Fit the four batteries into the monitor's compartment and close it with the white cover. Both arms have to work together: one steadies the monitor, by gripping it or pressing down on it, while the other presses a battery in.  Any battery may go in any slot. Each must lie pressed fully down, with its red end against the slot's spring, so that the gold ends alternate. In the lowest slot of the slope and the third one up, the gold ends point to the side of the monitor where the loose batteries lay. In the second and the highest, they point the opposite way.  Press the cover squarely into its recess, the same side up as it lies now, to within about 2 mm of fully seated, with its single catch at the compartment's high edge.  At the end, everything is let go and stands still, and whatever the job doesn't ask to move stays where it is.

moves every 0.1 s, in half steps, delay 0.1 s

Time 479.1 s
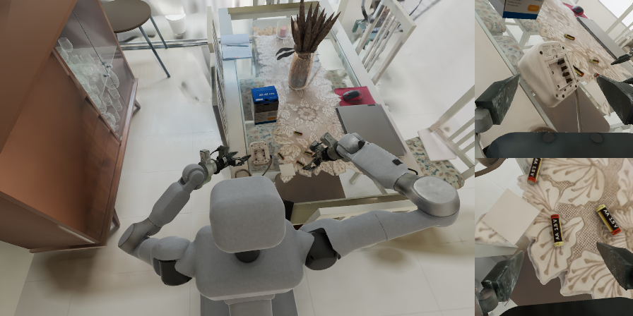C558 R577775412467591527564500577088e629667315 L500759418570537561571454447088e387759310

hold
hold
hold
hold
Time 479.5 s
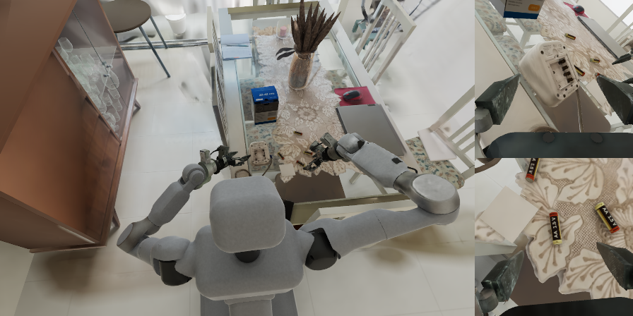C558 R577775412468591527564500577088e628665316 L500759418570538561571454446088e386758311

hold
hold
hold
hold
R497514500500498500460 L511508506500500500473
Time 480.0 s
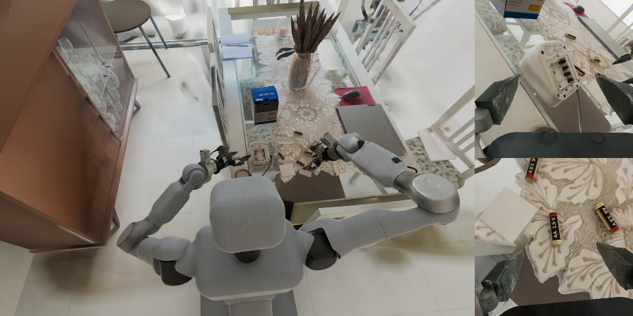C558 R577775412468591527564500577088e628664316 L500759418570538561571454447088e386758311

R494528501500494500460 L521514512500498500473
R490534503499496502460e483484535 L532520515500498500460e504488531
R486536505499498502463e478480538 L535522517500500500460e499478537
R495532504498498496475 L532530517500500503460
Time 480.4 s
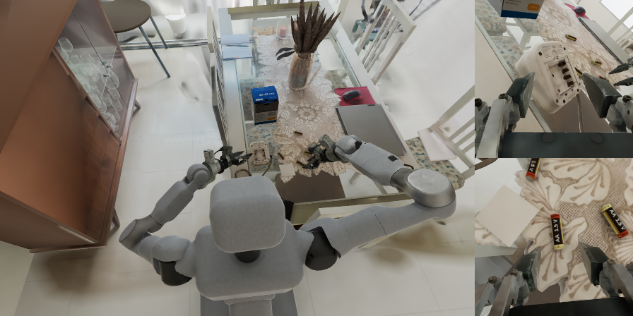C558 R575780413466590526562501578043e627663320 L505761421569537562572454447050e388758314

R493524502498500499486 L532530517499500502460
R495510504500500500480 L525530514499500502472e505488526
R497502500500500500483e490488510 L516530515500500500487e496482522
R497498500502500501489e489486507 L508522506
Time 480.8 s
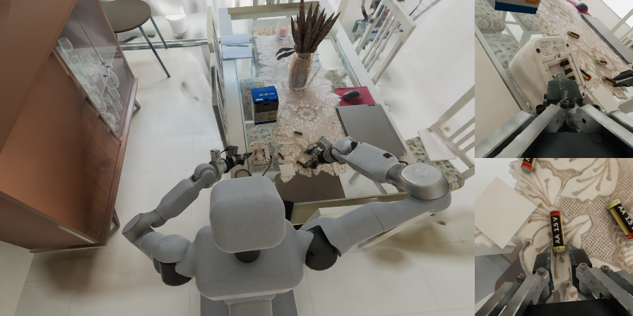C558 R575784414467591526562501578017e625663324 L510767424569538562572454448000e389756320

R501500498500498500495 L502510501
R498500499500498500495
R500498500500500500495
hold
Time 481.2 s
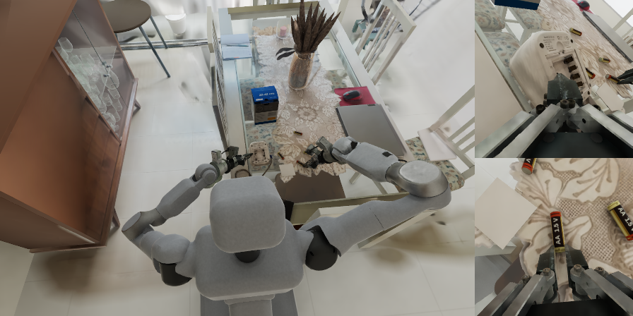C558 R575784414467591526562500579014e623661325 L511769425569538562572454448000e389755321

hold
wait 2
R494484501 L503502500
R489468501 L504508498
R465444503496488495490 L502512497
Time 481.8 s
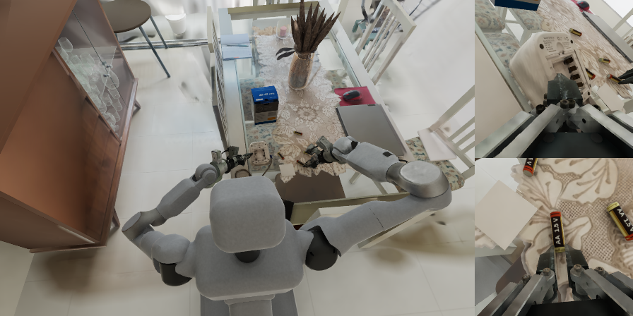C558 R574782414467591526562501578014e622659325 L511769425569538562572455447000e389755321

R445428503496478489490e440426529 L504518495e488486506
R416436511495466484504e408414563 L502518497e487482507
R398462507490456477500 L500516497
R380482508488448473490 L498510499
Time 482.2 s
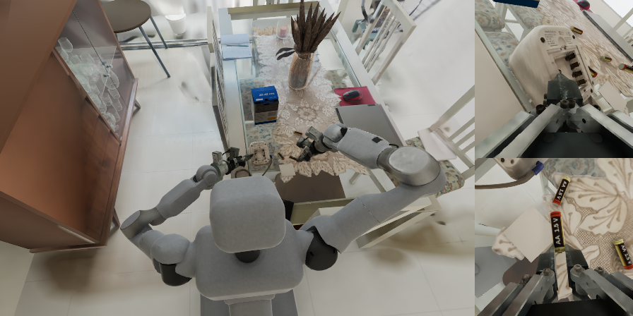C558 R561770414470594516547500588014e610647332 L511771425569538562572455447000e388753321

R371490509488444473490 L498508499
R373498513488450476504 L497508500
R380504521490458480500e345486580 L497508500e492486507
R412508518494474488490e387496551 L497506500e489484507
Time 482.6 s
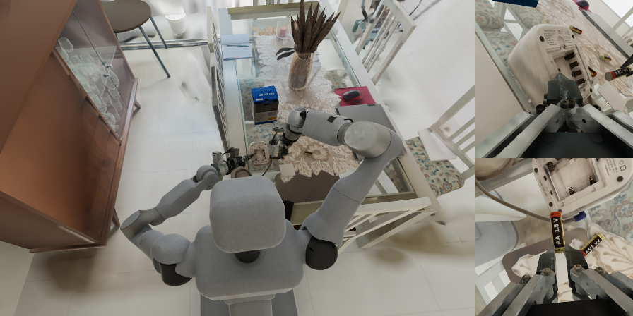C558 R537768416484599500514502599014e584640350 L512771425569537562571454447000e388753322

R447508517499488492490 L496506499
R478506508 L496506499
R492502501 L496506499
R498502499500500500504 L497506500
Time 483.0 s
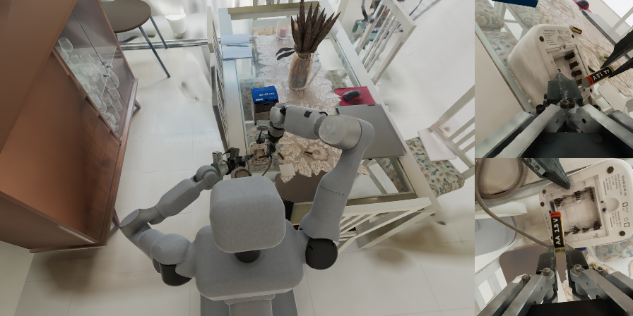C558 R527768419489599497505503600014e570639356 L512771425569537562571454447000e387752322

R500502497500500500490 L497506500
R500502497500500500495 L497506500
R500500500500500500495 L497506500
R500500500500500500495 L498504499
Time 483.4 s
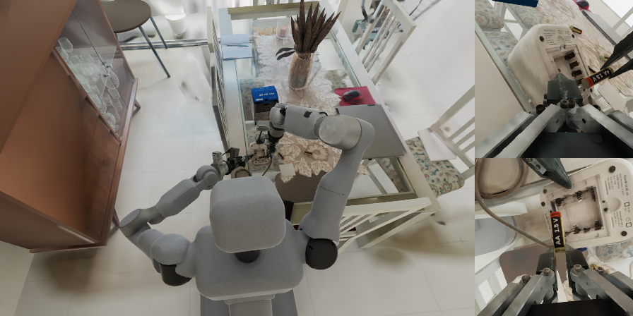C558 R527769419489599497505503600014e570640356 L512771425569537562571454447000e387751322

L498504499
L497506500
L497506500
L498504499
L498504499
L498506499
R492506501498502496490 L500510500
R485512503497502490490 L500516500
R479520504496500492490 L497516500
R482524504496500495490 L497516500
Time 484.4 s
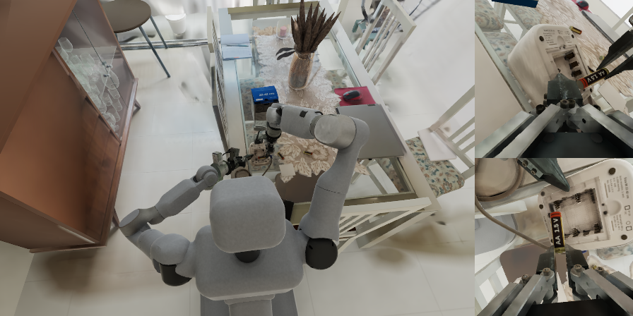C558 R525770419493600497506504600014e567640358 L512771425570537562571454447000e386751322

R492522504 L497516500
R496518505 L497514500
R490510503 L497514500
R481504498 L497516500
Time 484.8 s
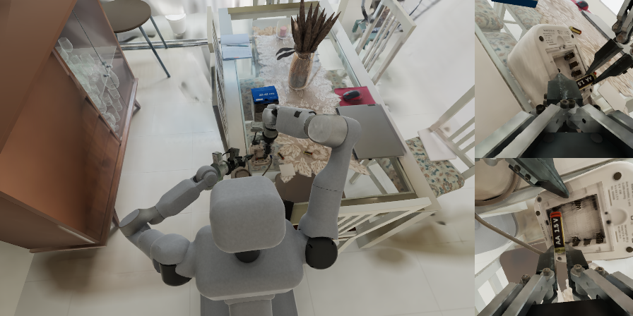C558 R524774420495600495507505600014e564643361 L512771425570537562571454447000e386751322

R486504499498498506490 L497516500e495490504
R492506501496494515490 L497514500e494490505
R496508502496492522490 L494514501
R499510502494494524490 L494514501
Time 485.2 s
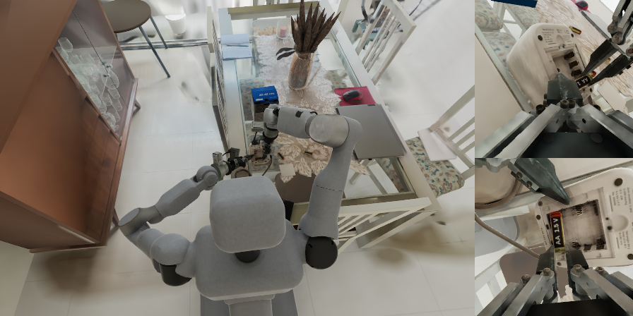C558 R522774420489599494504507600014e566645362 L512772424570537562571454447000e386750323

R499510502494494521490 L494514501
R499508502495494519490 L494514501
R497506500496496512514e528520506 L494514501
R498502499499498504506e515512504 L494514501
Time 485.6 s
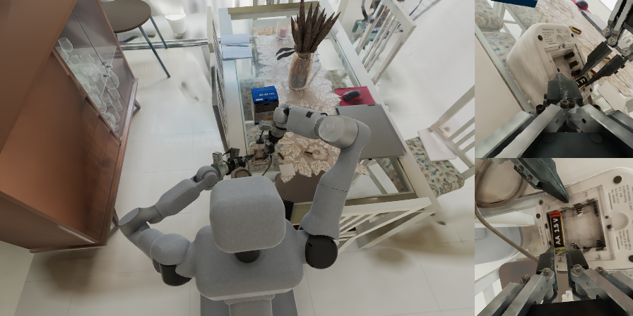C558 R523776421476597490498510599014e573649363 L512772424570536562571454447000e386750323

R496500499 L494514501
R498498499 L494514501
R498486499 L494514501
R500478497 L494514501
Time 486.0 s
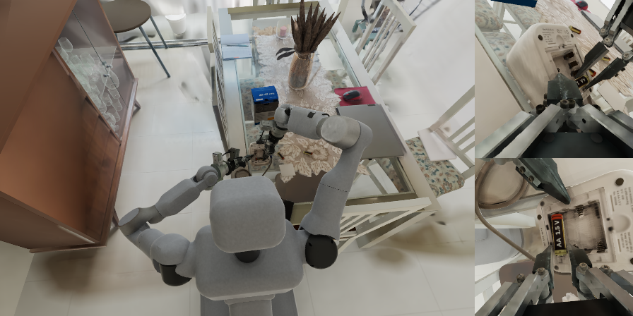C558 R522776421475596489497510599020e575649363 L512772424570536562571454447000e386750323

R496480495513498503500 L494514501
R494488495525496504500 L494514501
R494492488531492506500 L494514501
R494494488535492507500 L494514501
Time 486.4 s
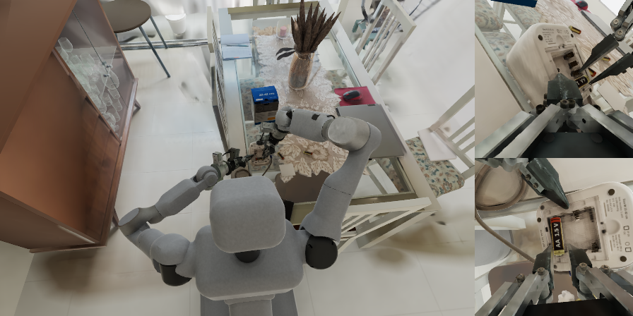C558 R522773422474596502495497600020e580645358 L512772424570536562571454447000e386750323

R495496484535492507500 L494502501
R495496481535492507500 L494488501
R496498482528494504500 L494490501
R496498482520494503500 L499492502
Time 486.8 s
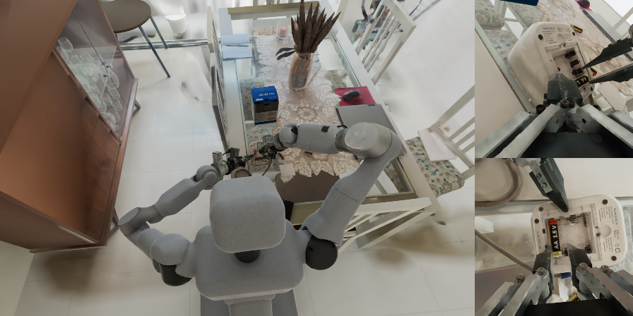C558 R521772421469591526491470595020e588642350 L511772424569538561572454448000e386750323

R497498490509496502500 L502492501
R499502492 L502492501e495490506
L502494501e496490505
L503494500
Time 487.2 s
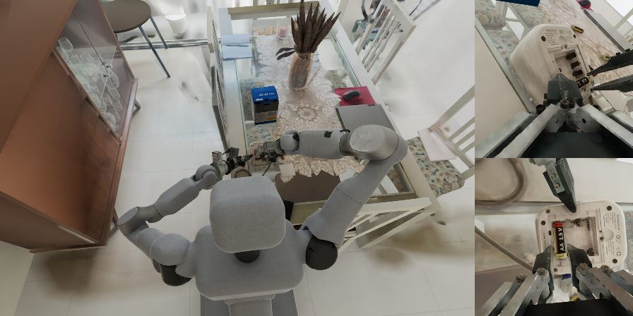C558 R520772420467589531489464593020e591642348 L511771425569539562572455448000e385749324

L506494499
L506494499
L504496498
L503496500
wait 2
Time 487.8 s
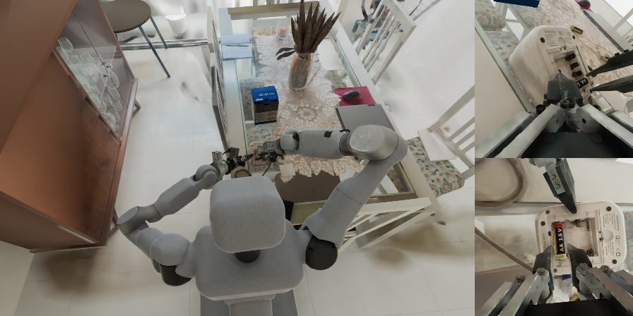C558 R520772420467589531489464593020e590642348 L511771425569538562572455448000e385749324

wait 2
R502504501500500500487 L500512500
R500506503500500500487 L500524500
R500508503500500500492 L497524500
R499508504 L497518500
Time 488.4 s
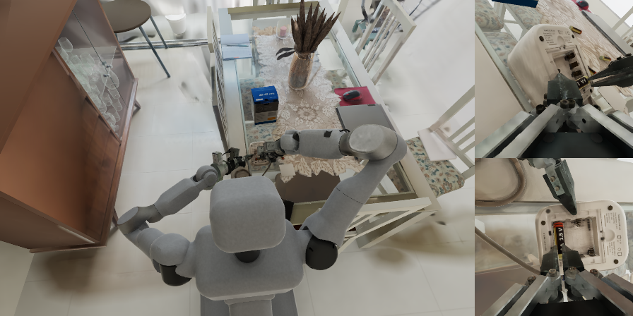C558 R520772420467589530489464593006e590642348 L512772425570537562571454447000e385749324

R499514504 L494516501
R498518506 L494516501
R498520506 L494516501
R499520504 L494516501
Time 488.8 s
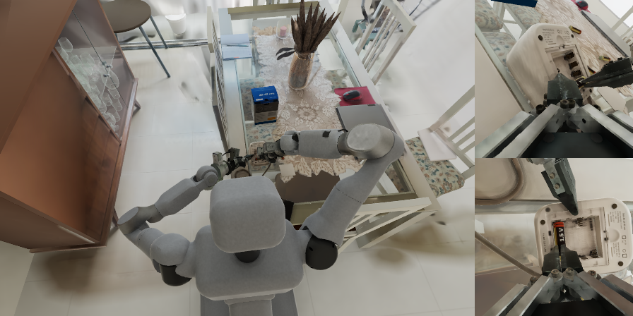C558 R520775421467589531490464593005e590643350 L512772425570537562571454447000e385749324

R500514503 L494514501
R500510500 L494514501
R501502498 L494502501
R501496498 L494488501
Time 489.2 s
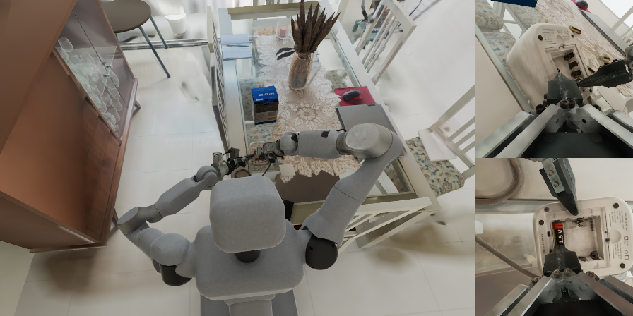C558 R520776421467589531490464593003e589644351 L512772425570537562571454447000e385749324

R501496498 L494490501
L496492502
L499492502
L499492502
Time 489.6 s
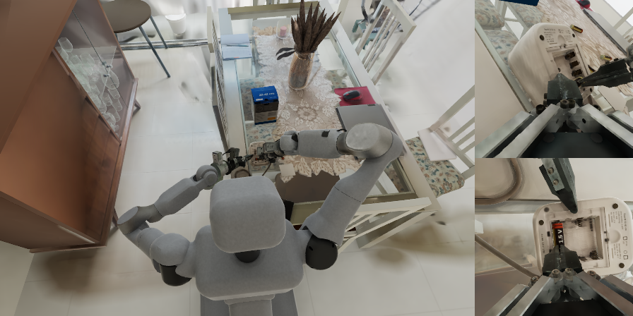C558 R520775421467589531489464593004e589644351 L511772424569538561572454448000e385749324

L499494502
L500496500
L503496500
L503496500
L503496500
hold
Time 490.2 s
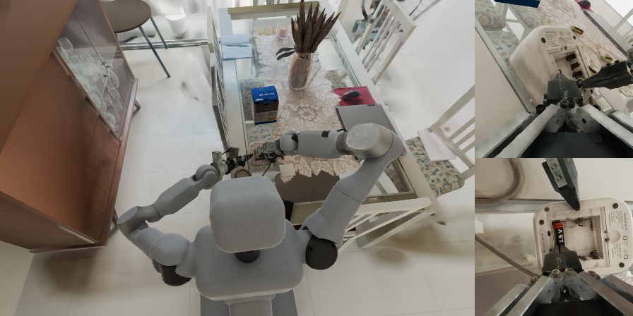C558 R520775421467589531489464593004e589643350 L511771425569538562572455448000e385748324

R504484495500504500500
R506468489
R524462501492528504500
R545464514484554508500
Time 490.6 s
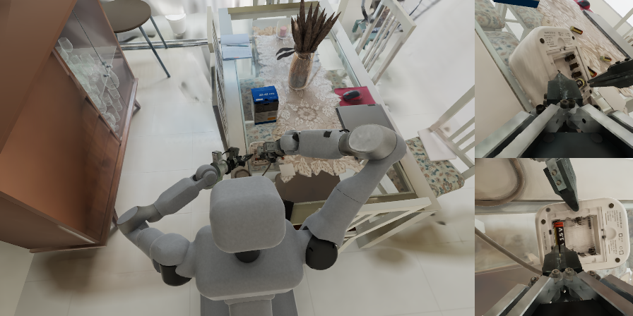C558 R521772420469590531495466594004e591642348 L511771425569538562572455448000e385748324

R551476529483564509512
R549486538480570510512
R551498539478572508517e479494511
R549506538480572510511e462488516
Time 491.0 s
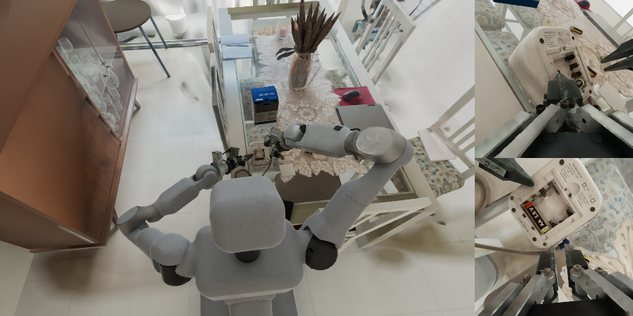C558 R532769423478593529543483589015e593642346 L511771425569538562572455448000e385748324

R559518538481568505512
R560526537479566504507
R545526530485548503500e450496529
R533524526492530501500e439486523
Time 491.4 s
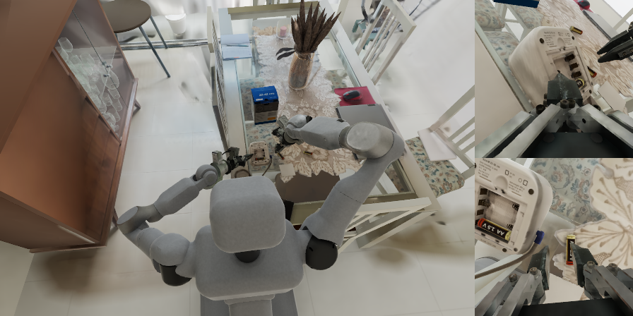C558 R541772428484596523581499559028e588641349 L511771425569538562572455448000e385748324

R525514514497514498500
R512506507
R502502504
hold
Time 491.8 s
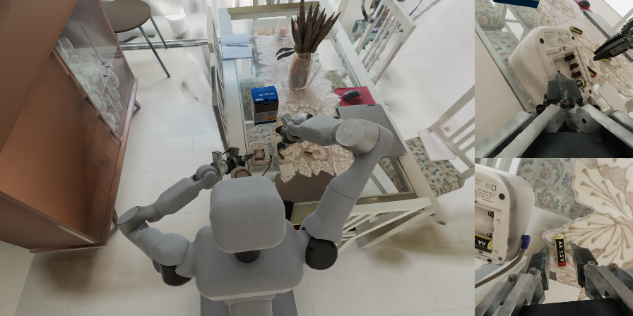C558 R545774430487597522586500551028e581640352 L511771425569538562572455448000e385748324

hold
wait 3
R500514500500500500496
R500530500
R500540500e462504523
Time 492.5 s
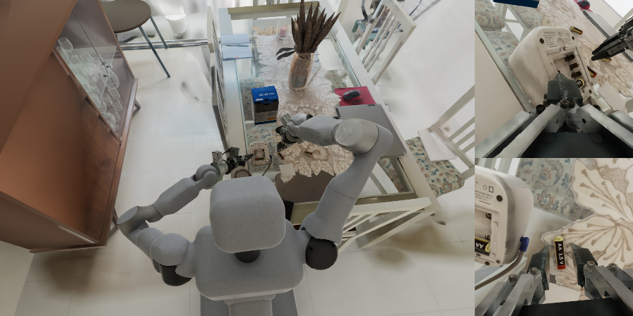C558 R544776431486597522586500551027e580641353 L511771425569538562572455448000e385748324

R498540503e452504526
R503532502
R502526501
R499514502500500500483
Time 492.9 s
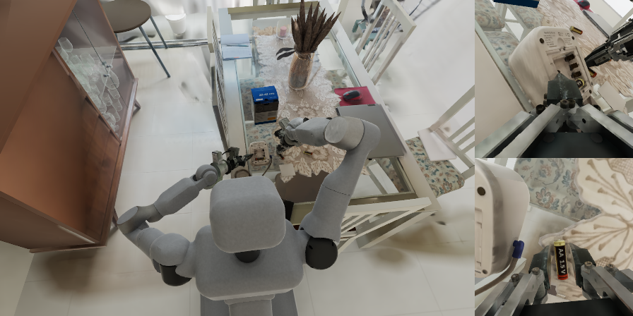C558 R544782432487597522586500551025e575642357 L511771425569538562572455448000e385748324

R500506503500500500483e475496506
R499500502500500500488e476492502
R503500500500500497495
R503500500500500500495
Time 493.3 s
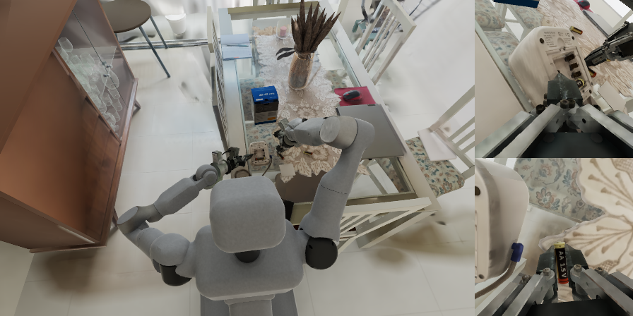C558 R543784432486597522586500551014e572642358 L511771425569538562572455448000e385748324

R503500500500500500495
hold
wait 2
R500484497
R497468498
